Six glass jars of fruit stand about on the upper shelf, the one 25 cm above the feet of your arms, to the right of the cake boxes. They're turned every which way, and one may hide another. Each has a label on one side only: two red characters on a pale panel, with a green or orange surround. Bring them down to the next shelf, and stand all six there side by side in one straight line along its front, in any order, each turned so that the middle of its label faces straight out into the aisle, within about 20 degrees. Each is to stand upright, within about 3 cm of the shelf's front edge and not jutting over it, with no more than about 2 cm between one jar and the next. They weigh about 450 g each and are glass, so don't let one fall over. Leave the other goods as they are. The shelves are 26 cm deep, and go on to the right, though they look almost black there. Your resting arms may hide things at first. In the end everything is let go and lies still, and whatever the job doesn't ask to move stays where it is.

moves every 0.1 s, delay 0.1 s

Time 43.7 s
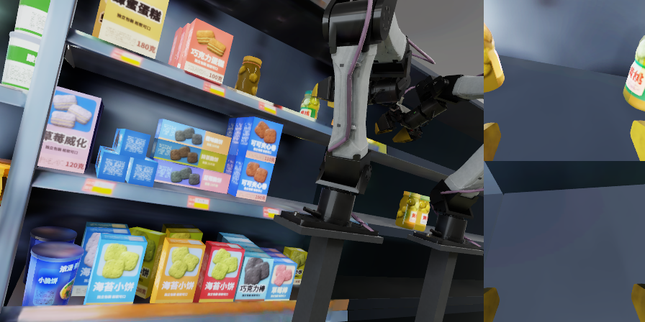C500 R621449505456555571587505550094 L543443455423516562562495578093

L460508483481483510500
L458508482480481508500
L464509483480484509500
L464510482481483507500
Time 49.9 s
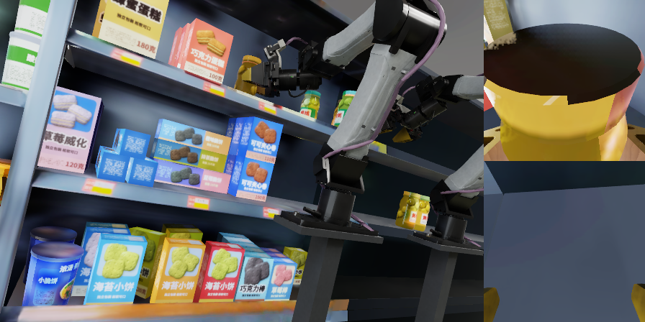C500 R621449505456555571587505550094 L490445451405524519519498598062

L507502516499532500490
L508502517499534500490
L509502517499535501490
L512502518499536501490
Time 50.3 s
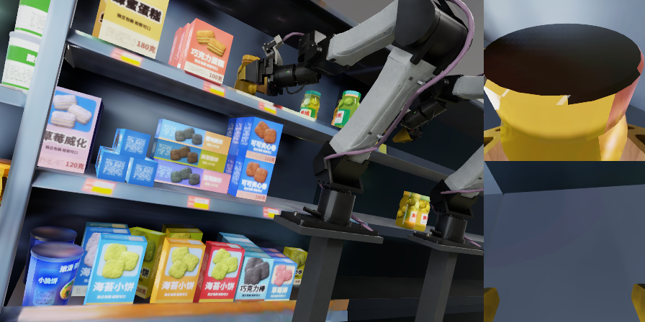C500 R621449505456555571587505550094 L490445451413524542543498590062

L514502518500536501490
L515501517499536501490
L515501515500535501490
L514501514499533501490
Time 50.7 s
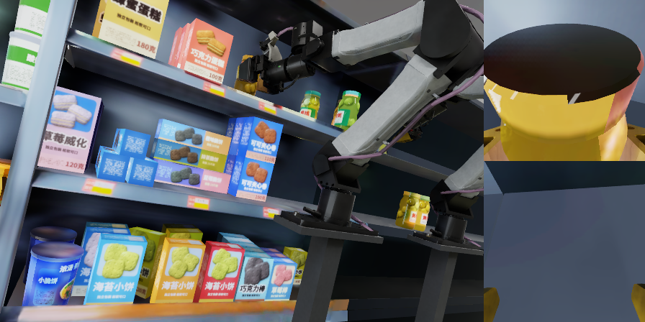C500 R621449505456555571587505550094 L490445452425524562564499577062

L512502512500529501490
L509501511500525501490
L507502510500517500533
L504502508500510500533
